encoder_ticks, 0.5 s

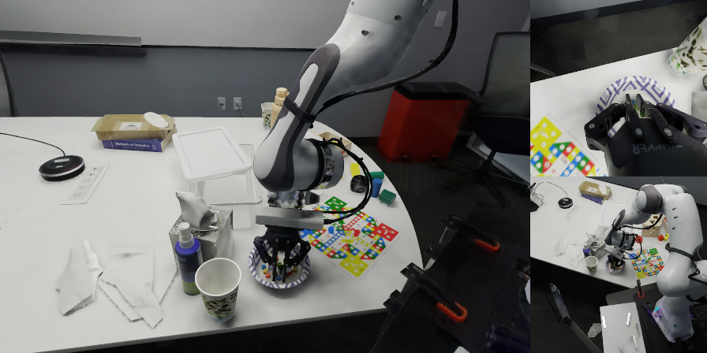R joints -3 54 15 -117 24 153 34, 438 176 21, -30 36 -89, 77 64 0, 19. Camera 167 515 590, 58 -59 -56, -70 -72 4
2012,2662,2222,712,2317,3792,2430,19

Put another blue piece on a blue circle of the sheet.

2017,2652,2220,703,2315,3795,2435,0
